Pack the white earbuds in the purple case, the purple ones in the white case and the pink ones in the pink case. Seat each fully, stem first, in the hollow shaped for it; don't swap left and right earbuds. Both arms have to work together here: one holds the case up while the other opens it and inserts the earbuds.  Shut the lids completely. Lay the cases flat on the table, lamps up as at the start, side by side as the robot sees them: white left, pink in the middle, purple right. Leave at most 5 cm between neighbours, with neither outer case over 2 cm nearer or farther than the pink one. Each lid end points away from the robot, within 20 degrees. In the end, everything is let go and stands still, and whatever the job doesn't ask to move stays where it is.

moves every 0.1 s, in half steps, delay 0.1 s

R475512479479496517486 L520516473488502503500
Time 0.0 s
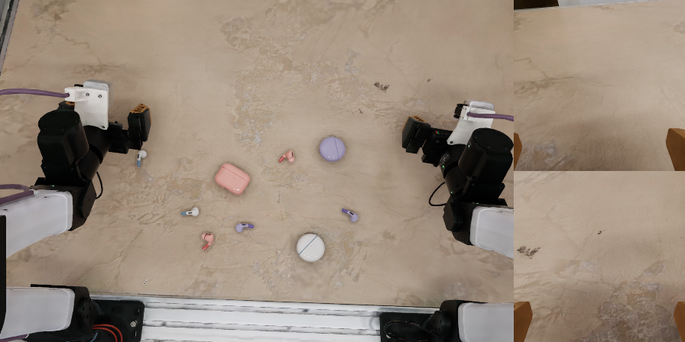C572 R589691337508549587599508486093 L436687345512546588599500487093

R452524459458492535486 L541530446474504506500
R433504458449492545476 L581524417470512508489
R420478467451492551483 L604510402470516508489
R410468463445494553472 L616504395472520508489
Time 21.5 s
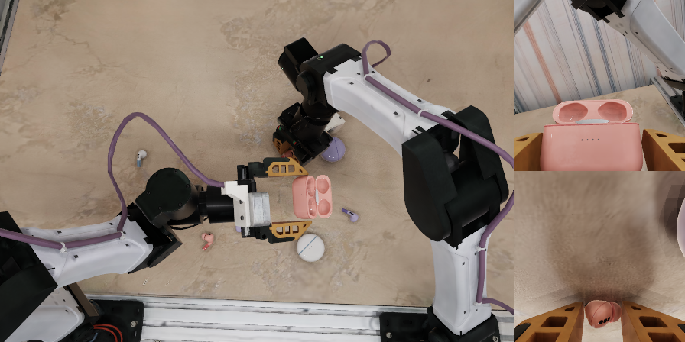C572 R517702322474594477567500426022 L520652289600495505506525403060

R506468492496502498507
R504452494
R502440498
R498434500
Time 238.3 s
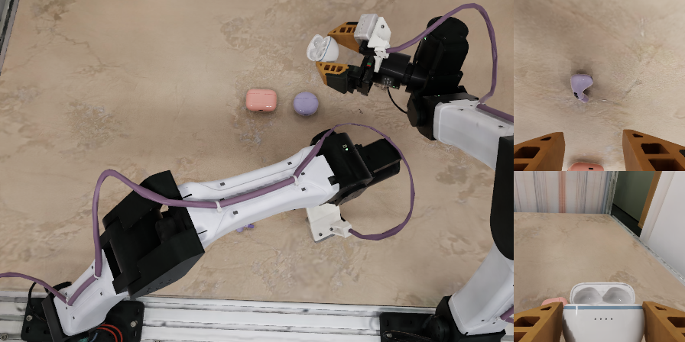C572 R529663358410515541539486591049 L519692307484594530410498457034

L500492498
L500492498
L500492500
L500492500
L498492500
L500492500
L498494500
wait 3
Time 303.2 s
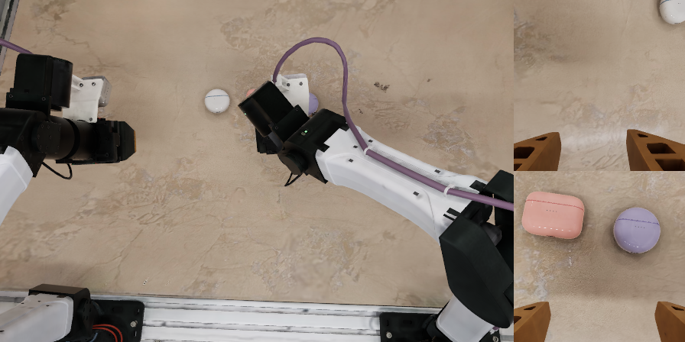C572 R521687331503584554599492507068 L443673318522592531597478497039

R619442447495464512500
R621446443495462510500
R621450445496466508500
R621456443496470506500
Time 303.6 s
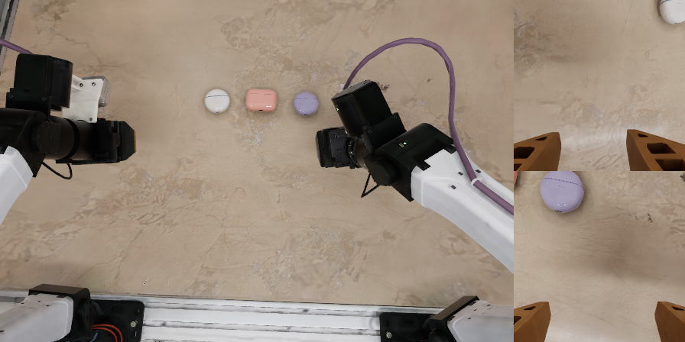C572 R545682322495588547599497515068 L443673318522592531597478497039

R598460456500476504500
R578464467502480504500
R533472480504480504500
R505478488506480504500
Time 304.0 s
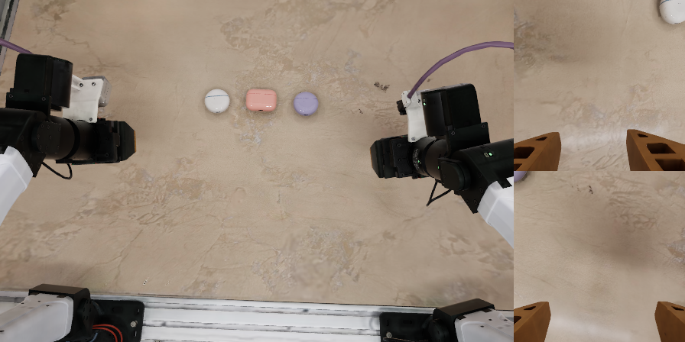C572 R565678316494590543599499516068 L443673318522592531597478497039

R488480493508482504500
R486478497510486503500
R486478501512488503500
R488476503512488503500
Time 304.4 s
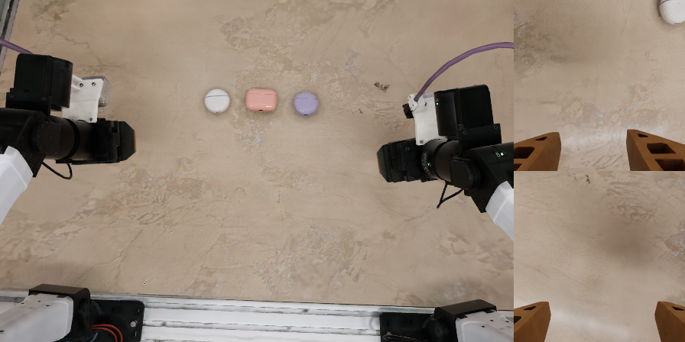C572 R566678315492591541598500520068 L443673318522592531597478497039

R490478505512492503500
R492484506508494502500
R494492506506498502500
R496496508
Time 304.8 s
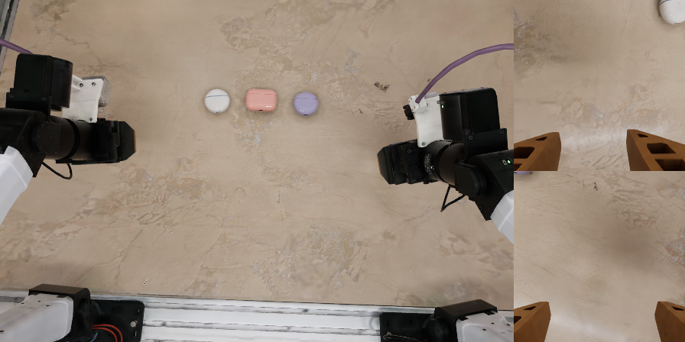C572 R565676314489589544597500524068 L443673318522592531597478497039

R498496508
R498496506
R498498506
hold
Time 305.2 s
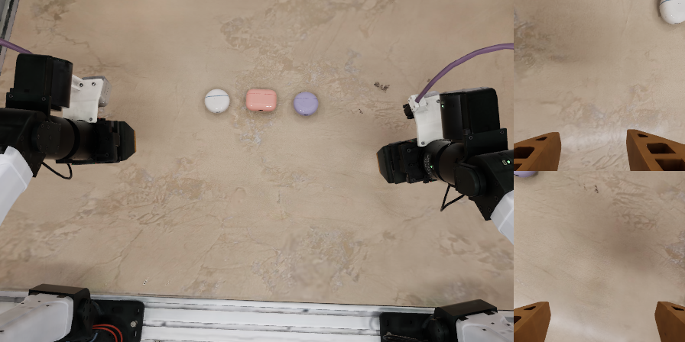C572 R565676315489589545597500524068 L443673318522592531597478497039

hold
hold
hold
hold
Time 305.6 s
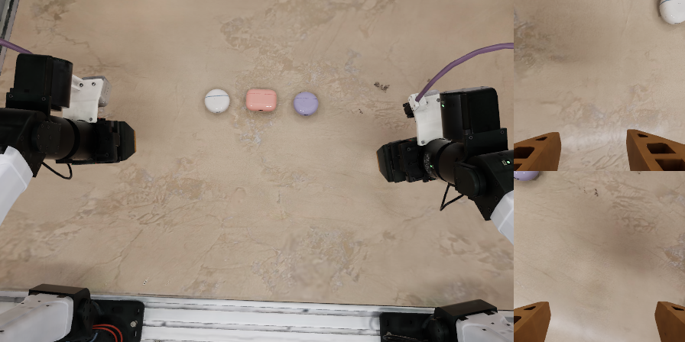C572 R565675315489588546597500524068 L443673318522592531597478497039

hold
hold
hold
hold
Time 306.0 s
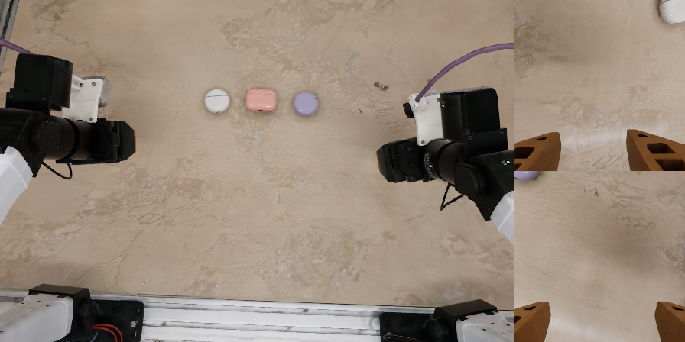C572 R565675315489588546597500524068 L443673318522592531597478497039

hold
hold
hold
hold
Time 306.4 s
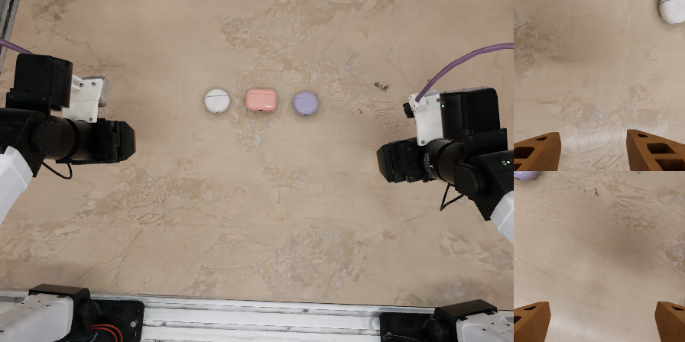C572 R565675315489588546597500524068 L443673318522592531597478497039

hold
hold
hold
hold
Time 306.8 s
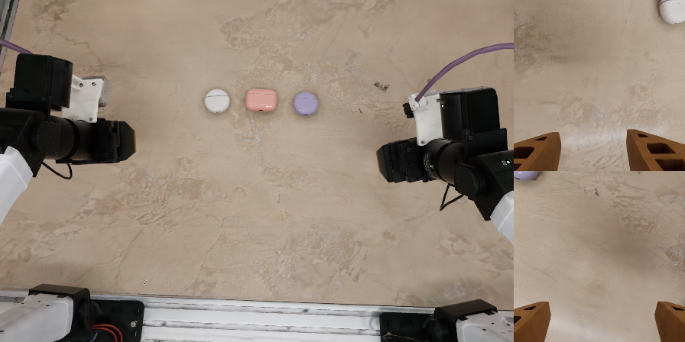C572 R565675315489588546597500524068 L443673318522592531597478497039

done
